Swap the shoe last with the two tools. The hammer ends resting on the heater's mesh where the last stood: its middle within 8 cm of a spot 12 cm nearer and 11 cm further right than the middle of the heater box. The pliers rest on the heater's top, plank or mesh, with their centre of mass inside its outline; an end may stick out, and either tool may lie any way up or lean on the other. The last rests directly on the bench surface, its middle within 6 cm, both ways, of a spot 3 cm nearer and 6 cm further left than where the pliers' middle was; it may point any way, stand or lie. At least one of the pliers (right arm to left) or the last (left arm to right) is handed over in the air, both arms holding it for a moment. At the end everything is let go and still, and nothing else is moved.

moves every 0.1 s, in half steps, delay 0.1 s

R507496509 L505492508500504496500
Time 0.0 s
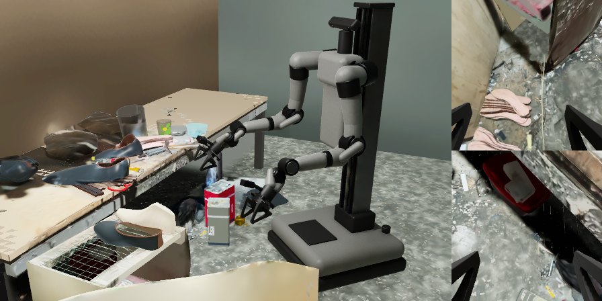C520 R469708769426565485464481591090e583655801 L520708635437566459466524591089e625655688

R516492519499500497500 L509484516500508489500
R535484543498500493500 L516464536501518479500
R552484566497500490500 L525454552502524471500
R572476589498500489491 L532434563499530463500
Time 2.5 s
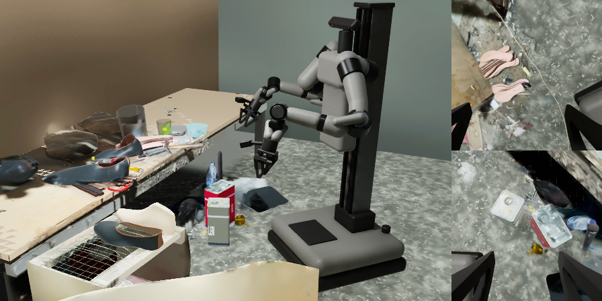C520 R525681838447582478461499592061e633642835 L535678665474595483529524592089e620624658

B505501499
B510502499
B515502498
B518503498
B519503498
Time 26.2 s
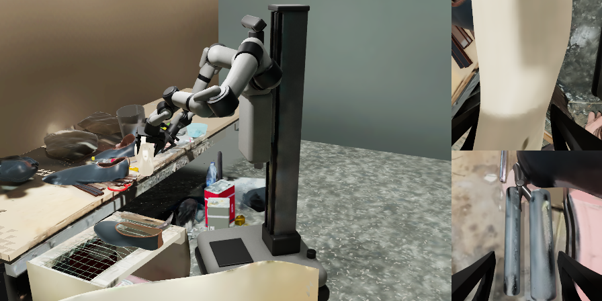C520 R422697786446571455436500577059e491587807 L426661677472595514594525523061e499593616

R501500502500500498460
R503500503500500498460
R503500503500500498460
R502500500500500498460
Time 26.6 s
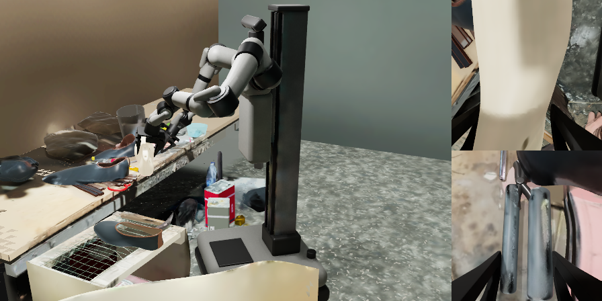C520 R422697786446571456436499577048e491587807 L426661677472595514594525523061e499593616

hold
hold
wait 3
R504496501496500493490
R504492499493500486490
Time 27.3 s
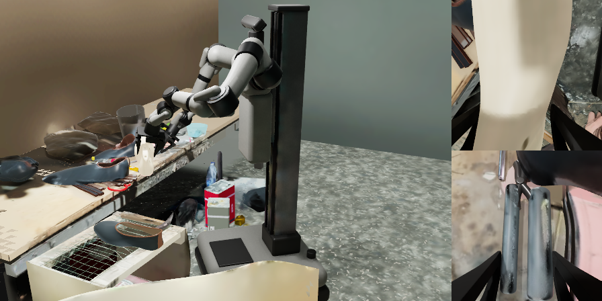C520 R422697786446572456436500577048e491587807 L426661677472595514594525523061e499593616

R505488497489500479490
R505482495485500476490
R505480495486500474490
R503478495485502476490
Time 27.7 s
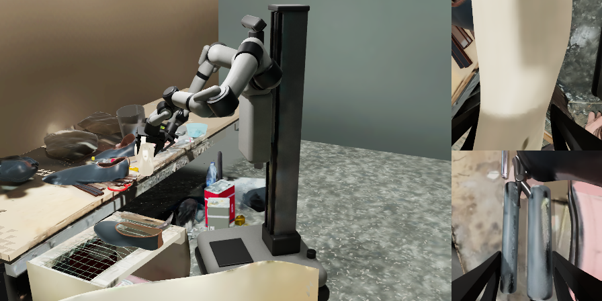C520 R424696786457576451438516577048e491585807 L426661677472595514594525523061e499593616

R509476488487502478490
R512472484488502483490
R512466484491502487490 L497498514500502502490
R512462484492502490490 L495500528498504501490
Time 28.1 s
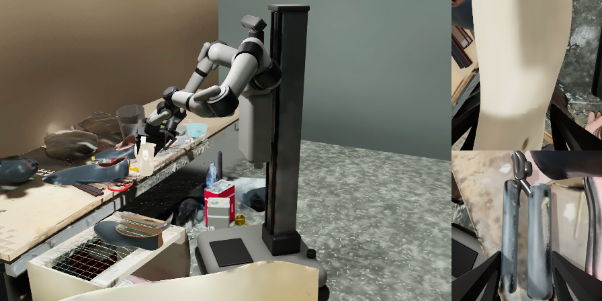C520 R427694784469578445444531577048e491581807 L426661678472595514594525523061e498593617

R518444494504498507490 L492500558496510499490
R524428504514496526490 L486496581496514501490
R515410539520498536490 L481492611493520502490
R506400569521500538490 L482494632493524502490
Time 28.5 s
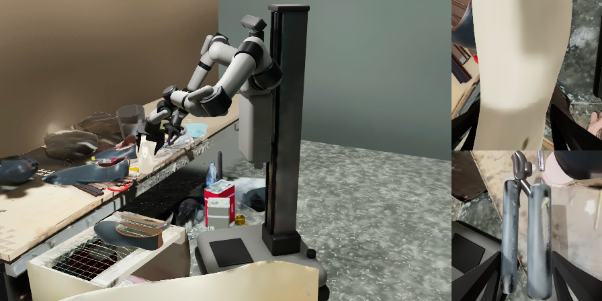C520 R434686782467578447441527576047e495572807 L425662688473595512595525516061e492594624

R479406604517504531490 L483492646493526502490
R457418623511508521490 L479490643491526502490
R447426625506508518490 L481492644491526502490
R447424623505508520490 L483492646493526502490
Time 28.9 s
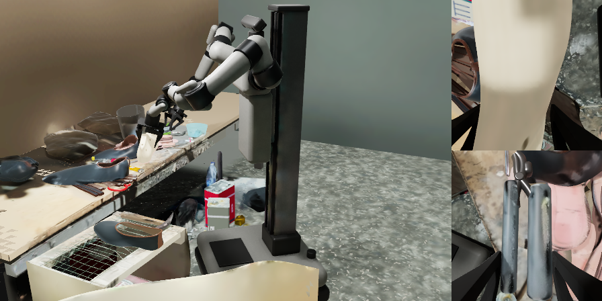C520 R432673802453577456441509580047e500562806 L421663714475596511597526499061e479594643

R453432606504506517490 L484498647493528502490
R462442589503504513490 L488502648492528500490
R472458557501502511490 L498524642494530501490
R479470534502502509490 L505542637495530503490
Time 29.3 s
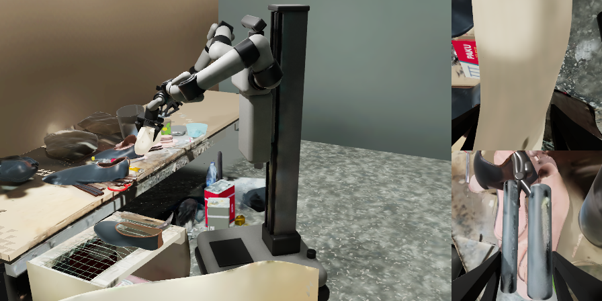C520 R425662823445574462444501583047e500561806 L417665740476597509595526480061e473593667

R487480509499500506490 L517566622496530501490
R488482499499498506490 L524578611498528500490
R488484497499498506490 L521572581500520500490
R488484497499498506490 L517564556502512500490
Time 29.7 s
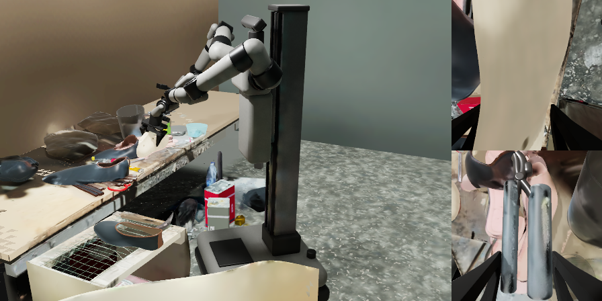C520 R425661826444574463445501584047e500561806 L419680760477597509589525462061e476598688

R488486497 L509544531504506501490e521538530
R488486497499498506490 L505528522e515532516
R490488498 L505524512
R495492497 L508524510
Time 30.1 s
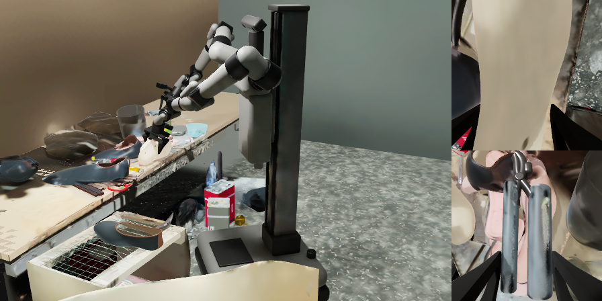C520 R424660826443573462445500583047e500561806 L420690764476596510587526458061e480605695

R496492499 L504508509
R496494499 L504502507
R498494500 L505502503
R498496500 L505502503
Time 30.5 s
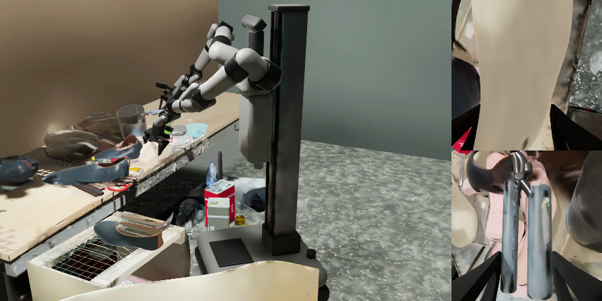C520 R423660826443573462444500583047e500561806 L420691765475596510587527458061e481606696

R498496500 L503502503
L504504501
L505502503
L505502503
L503502503
L503502503
L504502501
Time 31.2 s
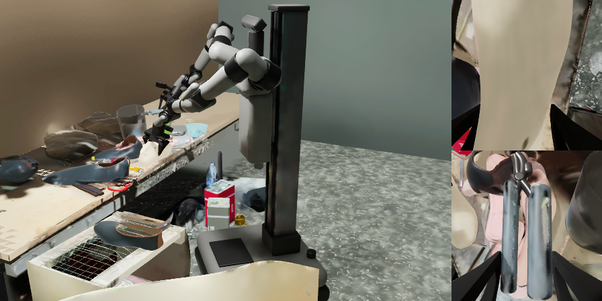C520 R423659826443573462444500583047e500561806 L420691765475596511587527458061e481606696

hold
hold
L502500500500500498526
L504498501500500498526
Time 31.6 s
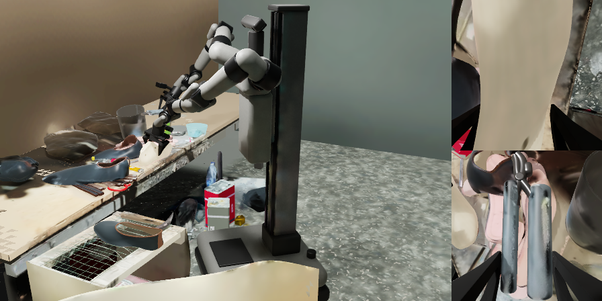C520 R423659826443573462444500583047e500561806 L420691765475596511587527458061e481606696

L502498500500500500524
L495496495498498501506
L495496495
L497496497
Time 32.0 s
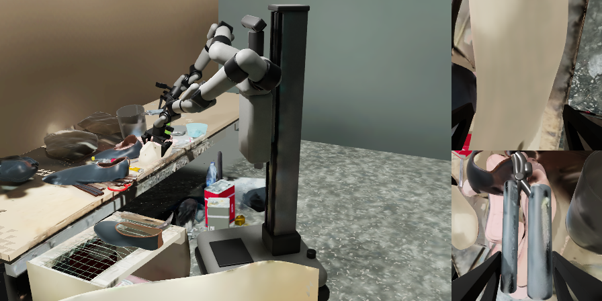C520 R423659826443573462444500583047e500561806 L421692766477597512587526458085e481607696

L499496498
L503480497
L507466496
L513436491
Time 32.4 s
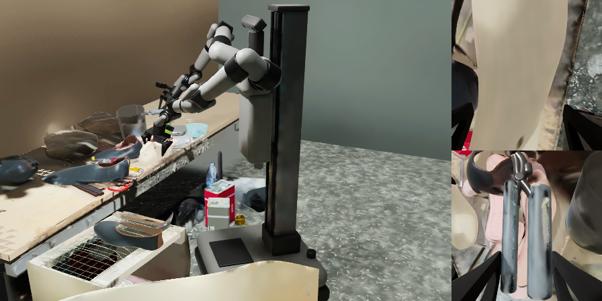C520 R423659826443573462444500583047e500561806 L421691766477597511587526459085e481607695

L518416484
L516400461500498498500
L509394440505494497500e474464407
L488424398515482491500e483490376
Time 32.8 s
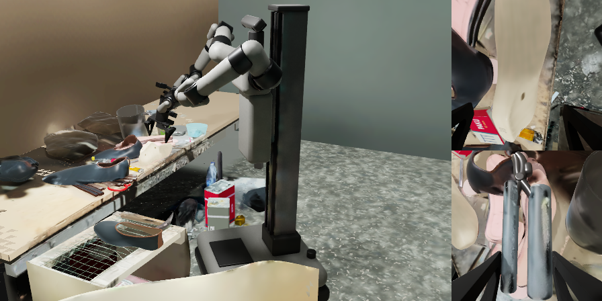C520 R423659826443573462444500583047e500561806 L426672764478597514588526460085e476601682

L474458370522472485500
R501498486500496500490 L465484347524466479500
R501496471500490500490 L467484350526466480500
R503496439500478500490 L479478361530468480496
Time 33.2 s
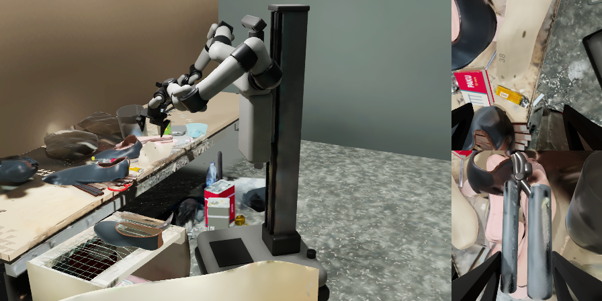C520 R423659825443572461443500582047e500561806 L422661741485595527596521480085e476602656

R504494417500470500490 L486482363530470480500
R505490388500462502490 L495490361529472482495
R503484377501456502490 L503494361529474484500
R503486371501454502490 L517498364530480489500
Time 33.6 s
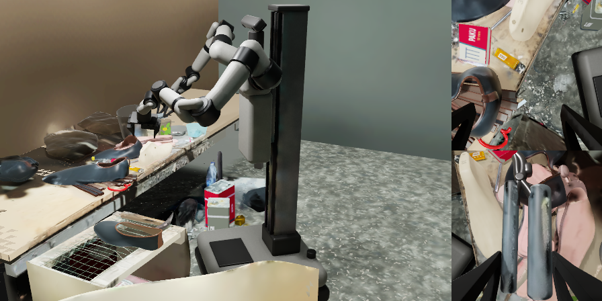C520 R424660805455572448426502567047e500559806 L419655715489589545599510504081e487607633

R501488370501454502490 L524502362527482492500
R504498367502454500490 L535510364524484494500
R504500359500452500490 L540512370524486494500
R505504355498456500490 L537514390522488495500
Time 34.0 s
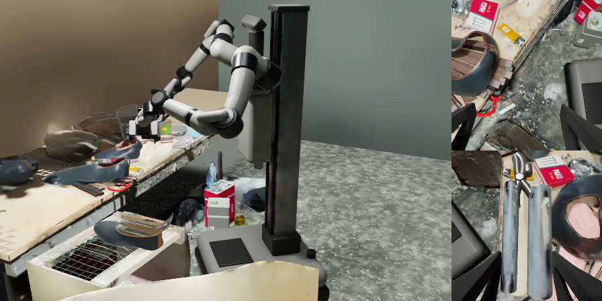C520 R424658784469573439410499544047e500559806 L422653692487580559599504515080e503610617

R504504357498460500490 L535514408517490496500
R504508357498466500490 L526510443511494497495
R503508354496470499490 L517504463507496498495
R502512356496472499490 L508500485
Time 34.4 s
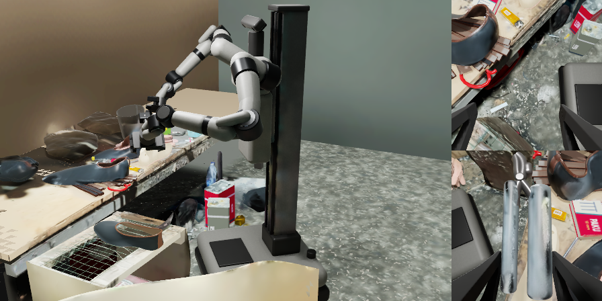C520 R424660753488573433401500517047e495567806 L428655673485572568597499523077e519609607

R500512356498470500490 L503498495
R501514354498470500490
R502514350496470501490 L500496502
R503514353496470501490 L500496502
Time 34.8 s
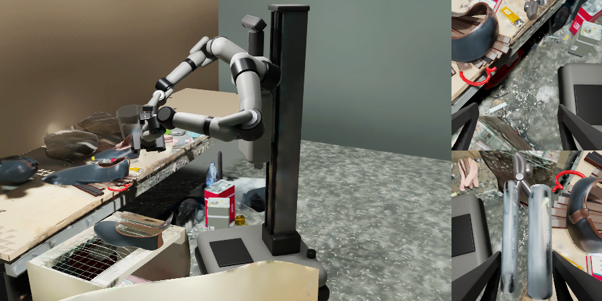C520 R422664727501574432400500499047e485580804 L429656671485571568597498523075e520609607

R502514358496472499490 L500496502
R500510385498478500490 L500496502
R501504403498480500490
R501502436498486500490e477542468
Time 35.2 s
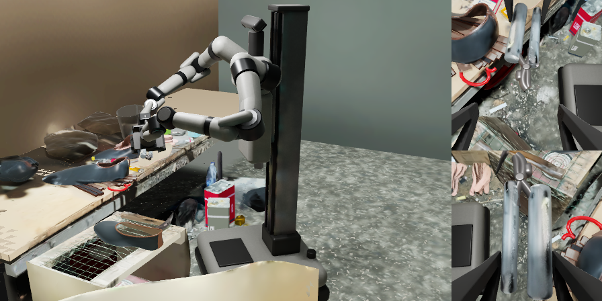C520 R422667703513573432402500482047e475595796 L429655671485571569597498523075e520609607

R500500459498492500490e487530478
R504504483
R510506492
R506504499
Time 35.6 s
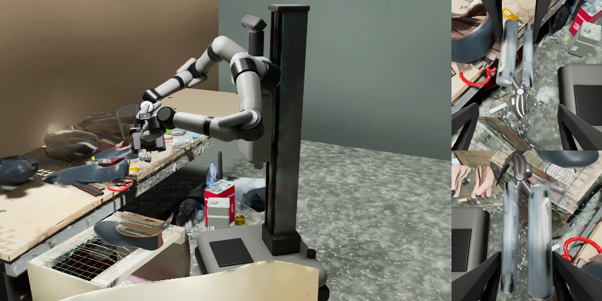C520 R421666696516572432403500477047e472600791 L429655671485571569597498523075e520609607

R508504500
R508504500
R504504499
R504502499
R504500499
